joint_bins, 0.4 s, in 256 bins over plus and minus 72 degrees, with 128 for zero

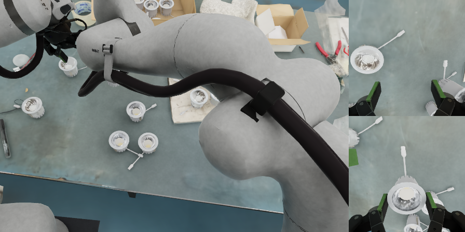R joints 38 35 5 -91 3 130 32, 517 189 138, -1 12 -99, 19 -98 -11, 65. L joints 11 19 -4 -120 -24 134 21, 575 320 124, 1 -31 -95, 9 -95 31, 86. Camera 4 -1 888, 46 -3 -89, 9 -99 7

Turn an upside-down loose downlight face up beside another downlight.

129 135 127 130 128 132 128 75 119 135 138 132 150 135 111 255
